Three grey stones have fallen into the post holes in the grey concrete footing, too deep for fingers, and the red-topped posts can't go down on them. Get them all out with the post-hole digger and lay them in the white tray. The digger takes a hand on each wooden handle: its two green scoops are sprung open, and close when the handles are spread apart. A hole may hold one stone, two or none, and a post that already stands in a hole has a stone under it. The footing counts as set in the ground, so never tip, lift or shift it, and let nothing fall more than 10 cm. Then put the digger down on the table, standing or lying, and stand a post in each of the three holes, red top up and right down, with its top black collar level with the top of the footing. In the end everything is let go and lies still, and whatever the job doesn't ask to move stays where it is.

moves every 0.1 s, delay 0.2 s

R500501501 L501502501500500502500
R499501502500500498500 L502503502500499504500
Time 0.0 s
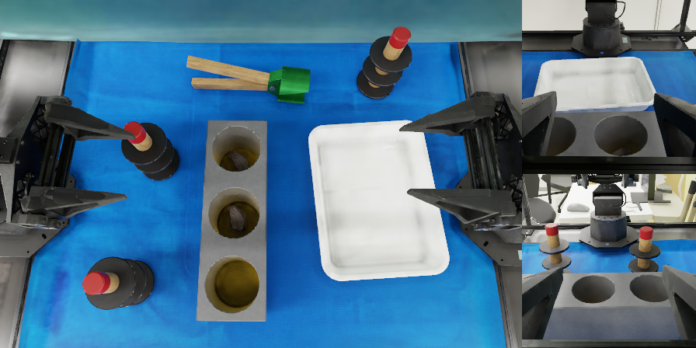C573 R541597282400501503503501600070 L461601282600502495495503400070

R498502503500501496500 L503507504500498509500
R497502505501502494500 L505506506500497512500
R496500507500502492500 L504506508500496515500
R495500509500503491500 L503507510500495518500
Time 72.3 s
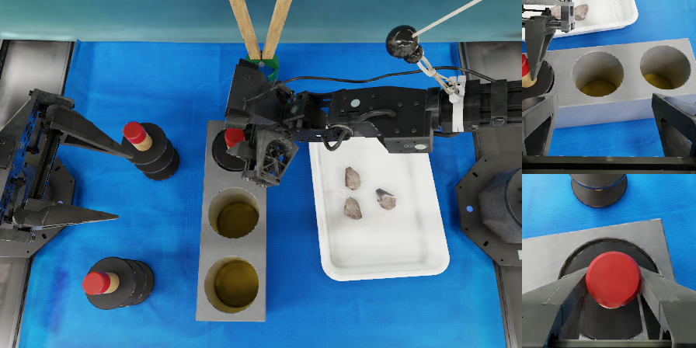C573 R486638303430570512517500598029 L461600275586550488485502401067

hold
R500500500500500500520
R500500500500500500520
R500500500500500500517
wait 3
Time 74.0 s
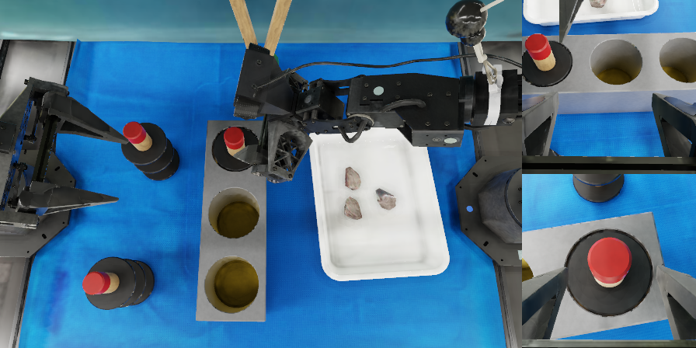C573 R491626302431571513518500598066 L458603282584554497496501400067

R523466481501496506500 L484518524500490507500
R526469478501495506500 L482519525499489507500
R517479484501496504500 L487514518499492505500
R519482484501496505500 L487515515499493505500
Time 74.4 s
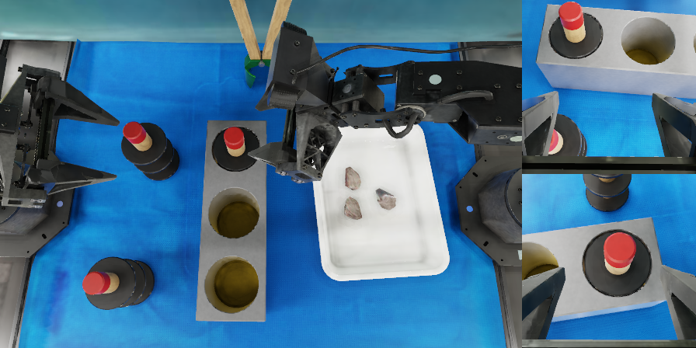C573 R499614298426567511515500599067 L453608291580560507508500400067

R524483482501496506500 L485516515499492505500
R528479478501495508500 L482517519499490506500
R520484482501495506500 L486514515499492505500
R522488483501495505500 L487515513499493504500
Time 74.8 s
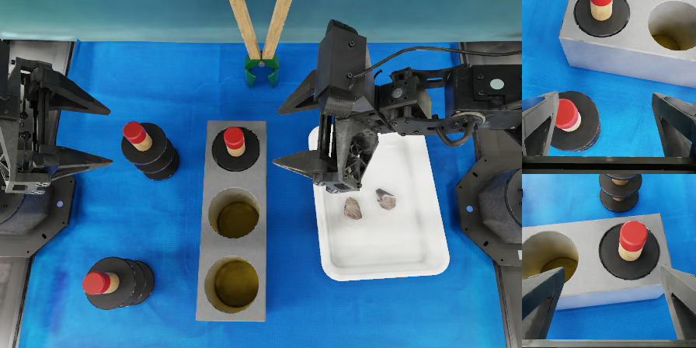C573 R507607292422561509511500599067 L449611296576563513517500401067

R527489482501495506500 L487517512499493504500
R532486479501495508500 L487519513499492505500
R522490484501495506500 L490516510499494504500
R523493484500495505500 L492516508499496504500
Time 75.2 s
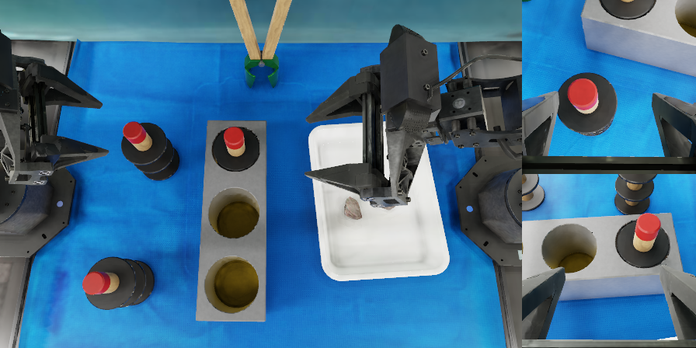C573 R515603287417556506507500600067 L446614300573566518523500403067

R528495485500495506500 L494518508499496503500
R532495482500494507500 L495519508499496503500
R524497486501495506500 L496516506499497502500
R519501488501496504500 L498515504
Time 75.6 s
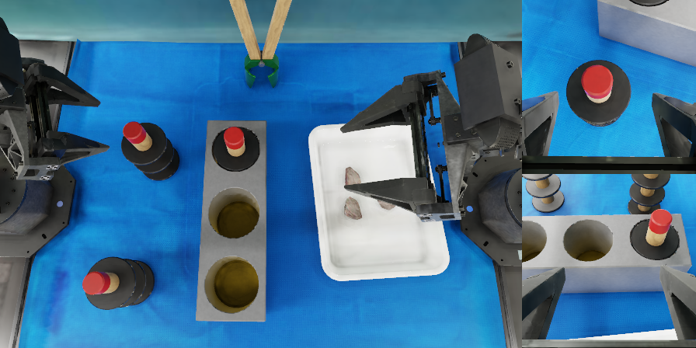C573 R527599282412548501502500600067 L444619303570568521529500404067

R517503490501496503500 L499514503
R515503491500497503500 L500513502
R512503492500497503500 L499513502
R509504492500497502500 L499511502
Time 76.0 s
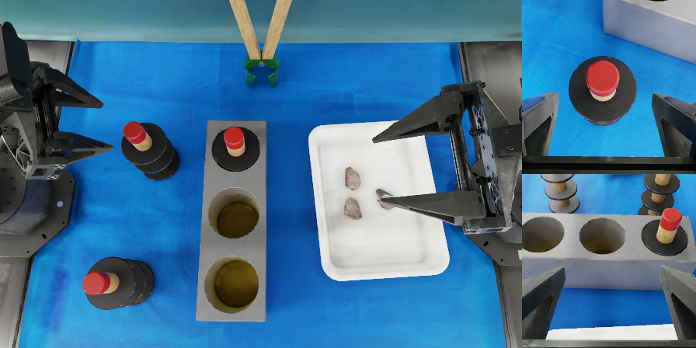C573 R534598279409542498498500600067 L444622304570568522530499405067

R506505494 L499510502
R505505495500498500500 L499510501
R505504495501498500500 L498510502
R505505495501498500500 L498510501
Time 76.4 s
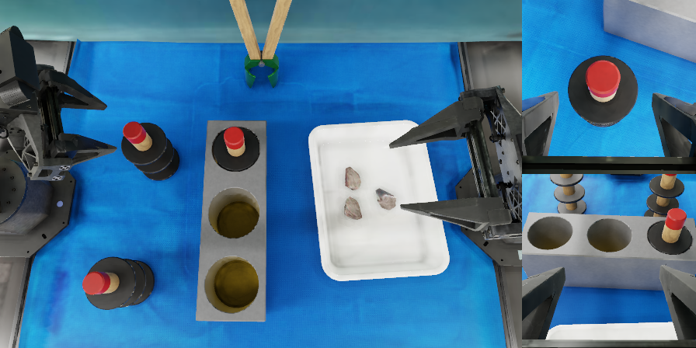C573 R538597277408539496496500600067 L444624304570568522530499405067

R504505495500498501500 L498510501
R501506496 L499508501
R498505497 L499507501
R497506497 L498506501
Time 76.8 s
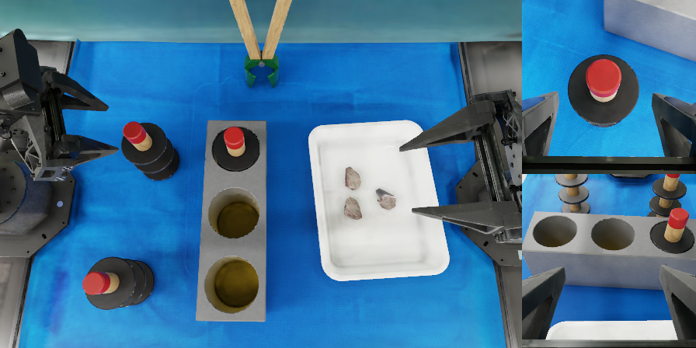C573 R541597276407536495495500600067 L444625304570568522530499405067

R496505497 L498506500
R496505498 L498506501
R496505498 L498505501
R497504498 L499503501
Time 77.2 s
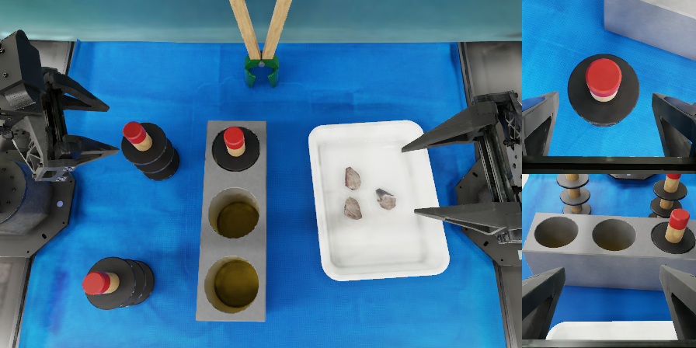C573 R541598276407536495495500600067 L444626304569569522530500405067

R498502499
hold
hold
hold
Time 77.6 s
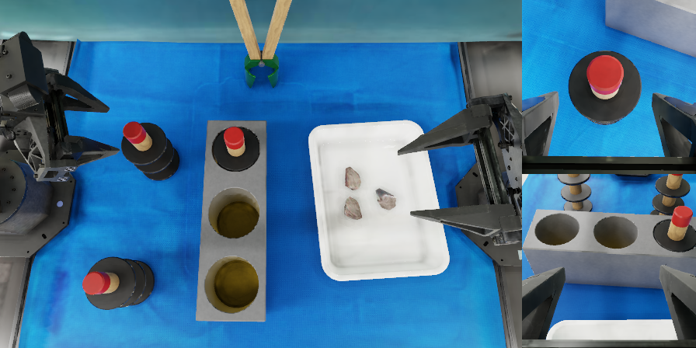C573 R540599276407537495494500600067 L444626305569569522531499405067

hold
L502505500
L505510501
L510521503500500501496
L514529504
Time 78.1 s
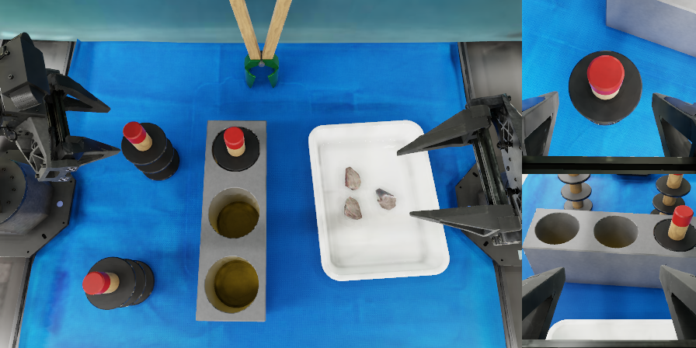C573 R540599276407537494494500600067 L444628305569569522531500405067

L516530504500500500487
L515529503500500500489
L511519501500501499488
L507511500500501499493
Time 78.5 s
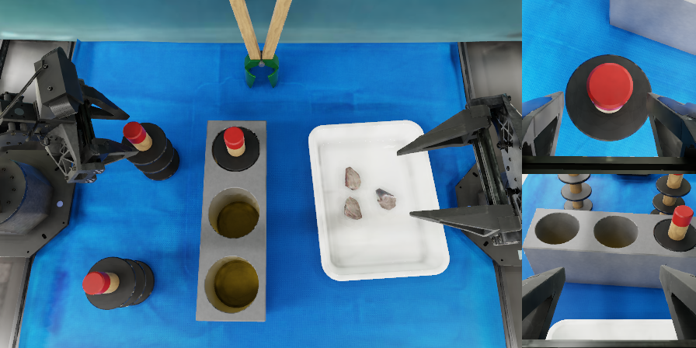C573 R540599276407537494494500600067 L449638307567570523532500405054

L504505499500501499460
L502502499500500500460
L501499498500500500466
L500500498500501500472
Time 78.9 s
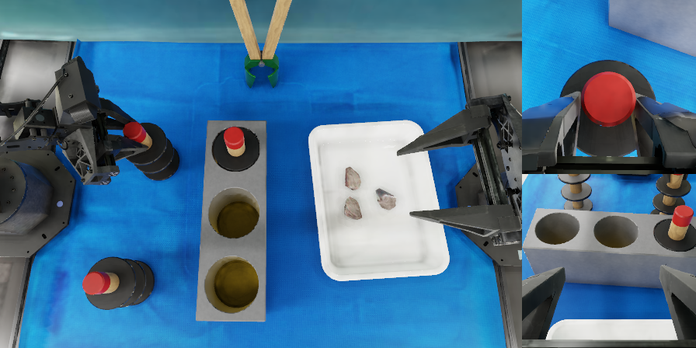C573 R540599276407537494494500600067 L451641308568570523532500405031

L501499498500501500472
L501499498499500500472
L501495498
L501491498
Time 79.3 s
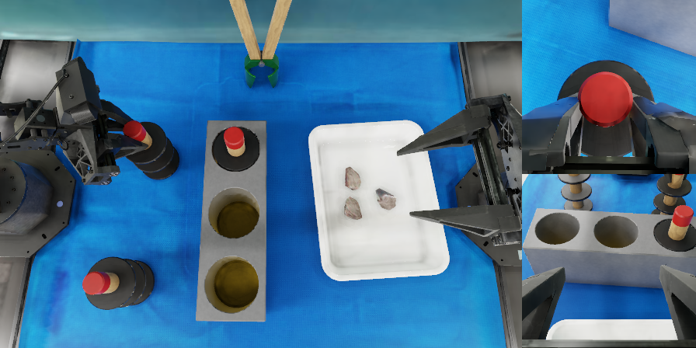C573 R540599276407537494494500600067 L451641308568570523532500405029

L503478497500501499490
L506465496500502498490
L511447495501504497490
L514435493501505497490
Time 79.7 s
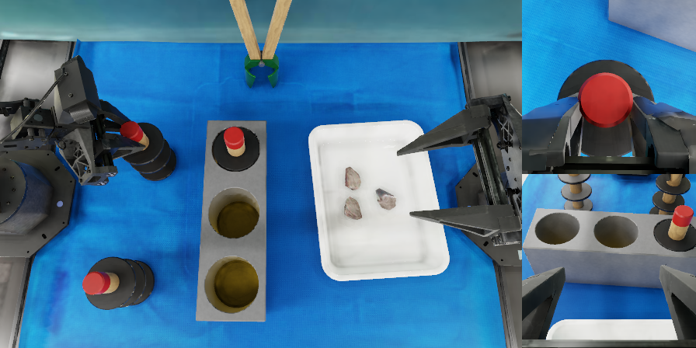C573 R540599276407537494494500600067 L450638307566572522532500405029

L517429490501506497490
L518428489501506497490
L525436483501508496490
L530447478501510497490
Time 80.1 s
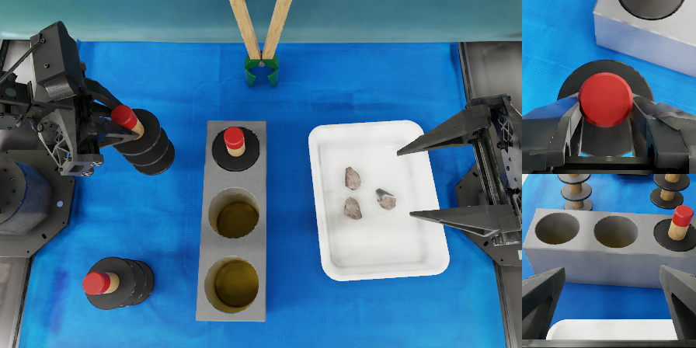C573 R540599276407537494494500600067 L454621304567572518527499404029

L534463474501511497490
L535475474501510497490
L534482475501509497490
L536484474501510497490
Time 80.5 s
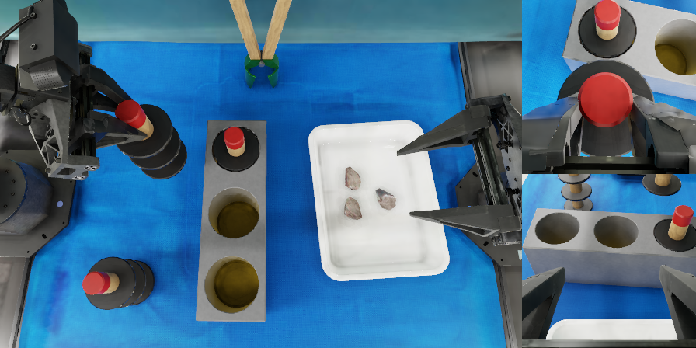C573 R540599276407537494494500600067 L464607297569572511516500401029

L536486474500510497490
L537488473500510496490
L527488481500507496490
L525489481500507496490
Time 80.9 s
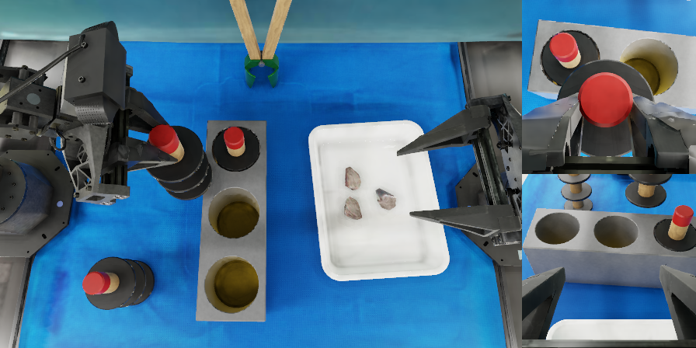C573 R540599276407537494494500600067 L476607287569572502504499400029

L524490483500506496490
L524491483500506496490
L520489484500506496490
L514488490501504496490
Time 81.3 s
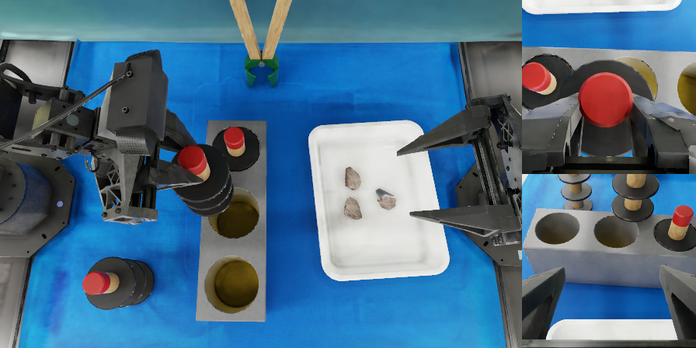C573 R540599276407537494494500600067 L484608281569573497497499400029

L511489492500503495490
L511489493500503495490
L511490493500503495490
L510489493500503496490
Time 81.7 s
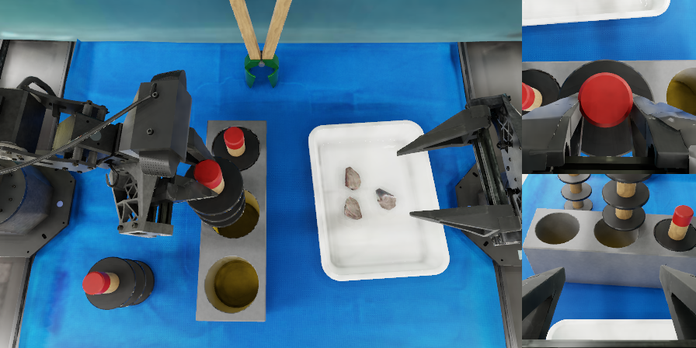C573 R540599276407537494494500600067 L487609278569572495494499400029

L510489493500503496490
L508488494500502496490
L507489495500502495490
L506490495500501495490
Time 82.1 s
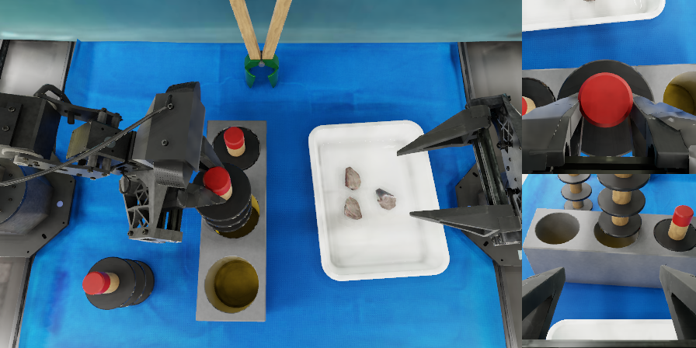C573 R540599276407537494494500600067 L490611276568573494491499400029

L505489497500501496490
L503489497500501496490
L502488498500501496490
L502488498500501496490
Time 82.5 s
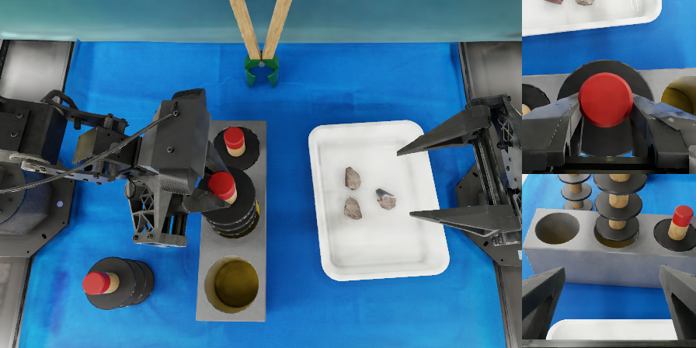C573 R540599276407537494494500600067 L491611276569572493491500400029

L502488498500501497490
L501488498500501497490
L501489499500500497490
L501491500
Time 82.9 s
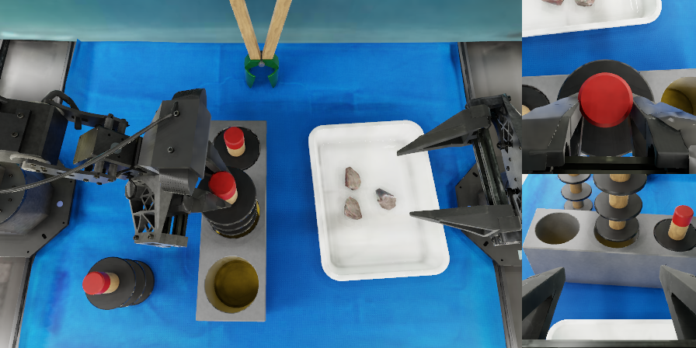C573 R540599276407537494494500600067 L491611276569572493491500400029

L501492500
L500492499
L500496500
L500498500
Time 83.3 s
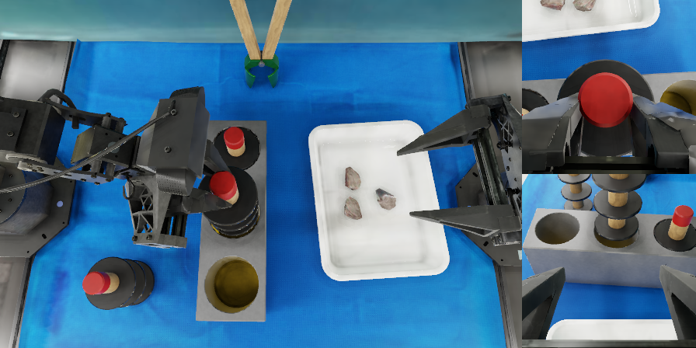C573 R540599276407537494494500600067 L491609275571570493490500400029

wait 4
L499503501
L499506500
L499507500
L497512500
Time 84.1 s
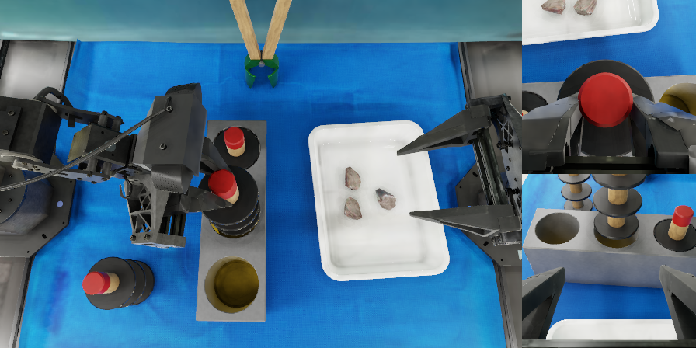C573 R540599276407537494494500600067 L492608275572569493490500400029

L496516500
L496515500
L496512500
L496511501
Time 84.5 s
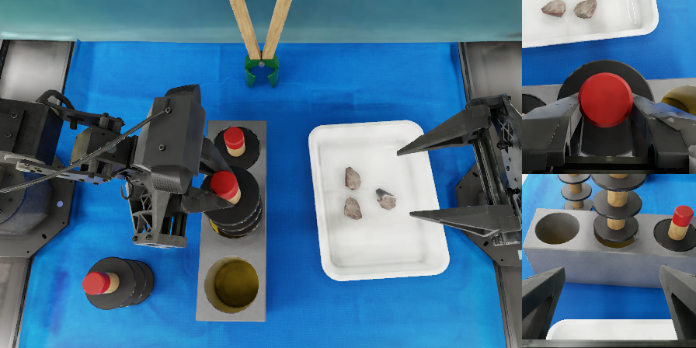C573 R540599276407537494494500600067 L492609275573568493491500400029

L496509500
L496509500
L497509501
L497509501
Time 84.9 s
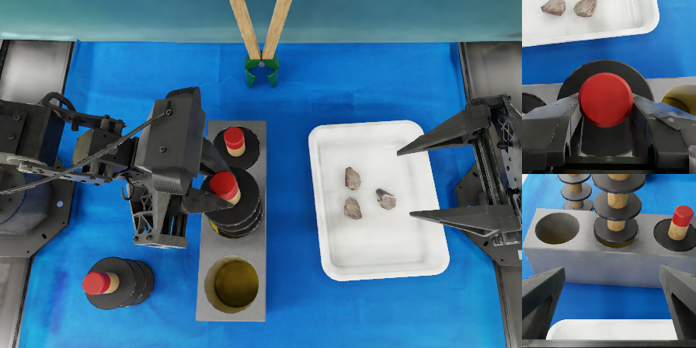C573 R540599276407537494494500600067 L492610275572569493491500400029

L498507500
L498505500
L499503500
hold
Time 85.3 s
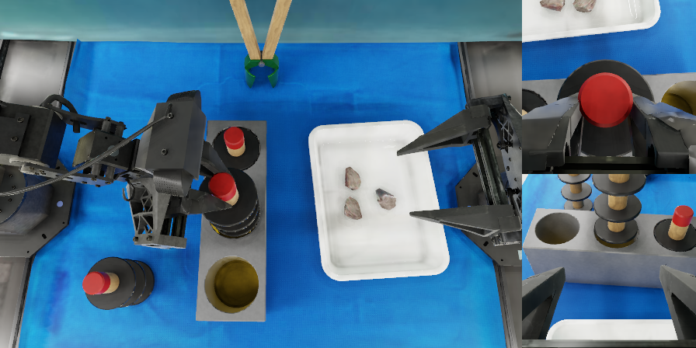C573 R540599276407537494494500600067 L491612275571570493491500400029

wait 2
L500501500
L500503500
L500509500
L500514500
L500522500
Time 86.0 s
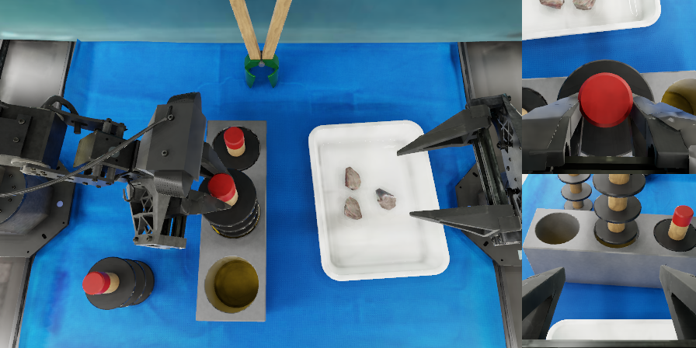C573 R540599276407537494494500600067 L491613275571570493491500400029

L501529500
L501537500
L501540500
L501530501
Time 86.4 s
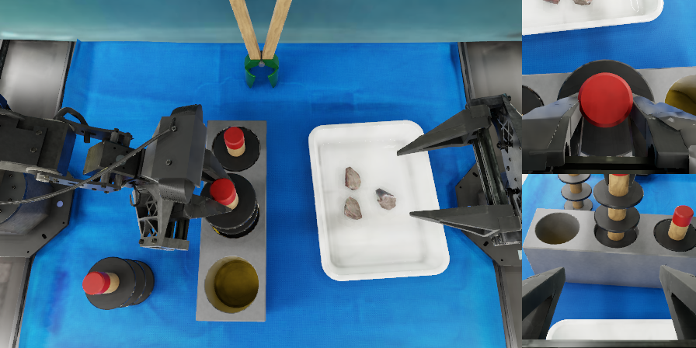C573 R540599276407537494494500600067 L491620275572569493490500400029

L501525500
L501525500
L501525500
L500520500
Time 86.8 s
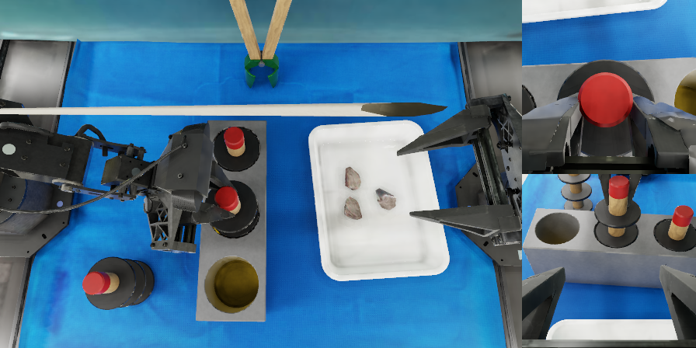C573 R540599276407537494494500600067 L491629275572569493490500400029

L500517500
L500515500
L500514500
L500514500
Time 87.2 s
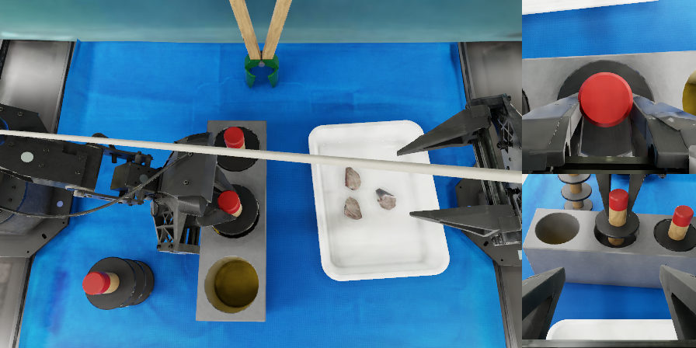C573 R540599276407537494494500600067 L491634275572569493490500400029

L499514500
L500513500
L499512500
L499510500
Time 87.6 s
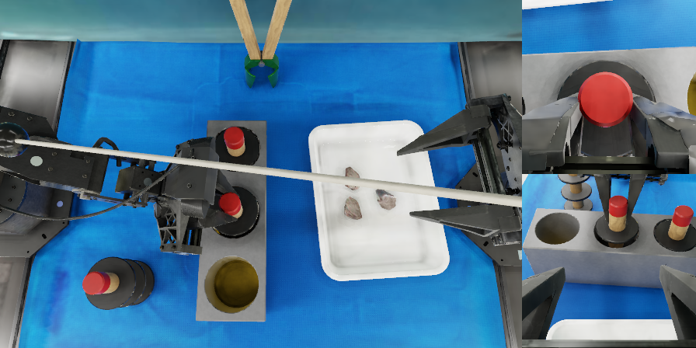C573 R540599276407537494494500600067 L491637275572569493490500400029

L499507499
L499505499
L500504500
L499506500
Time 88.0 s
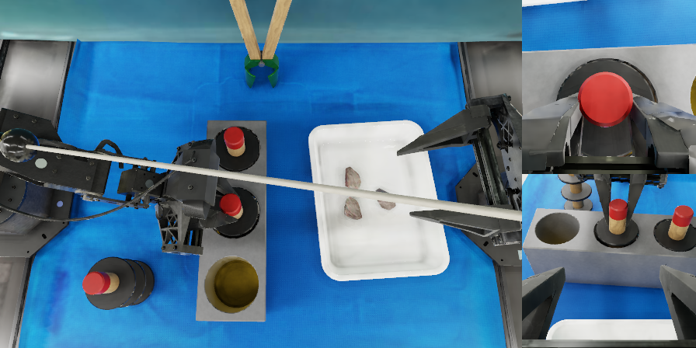C573 R540599276407537494494500600067 L491638275572569493491500400029

L500505500
L500503500
L500502500
hold
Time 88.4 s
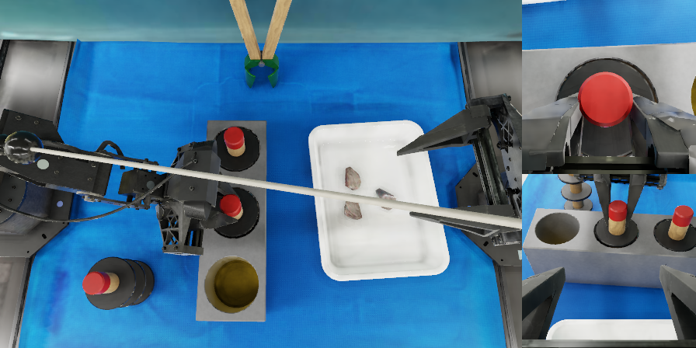C573 R540599276407537494494500600067 L491639275571570493491500400029

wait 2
L500500500501501500520
L500501500501500501520
L500500500500500500517
hold
